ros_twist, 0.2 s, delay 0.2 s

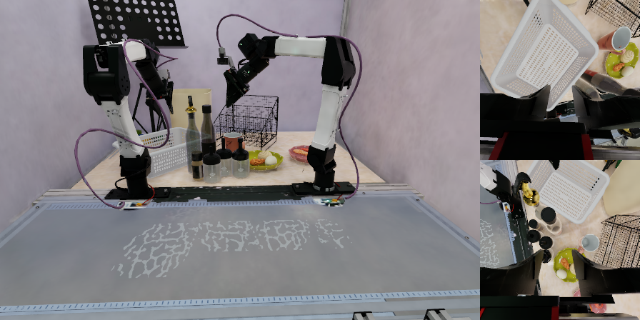R 219 1 268, 12 76 -64, 98 -19 -4, 62. L 263 252 230, 52 -21 -83, -11 -98 18, 46. Camera -816 3 429, 93 -3 -36, -4 -100 -1

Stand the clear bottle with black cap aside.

right_twist: {linear: {x: 0.000, y: 0.029, z: -0.007}, angular: {x: -0.02, y: 0.00, z: -0.01}}
right_gripper: {position: 0.062}
left_twist: {linear: {x: -0.002, y: 0.000, z: -0.001}, angular: {x: 0.00, y: 0.00, z: 0.00}}
left_gripper: {position: 0.045}
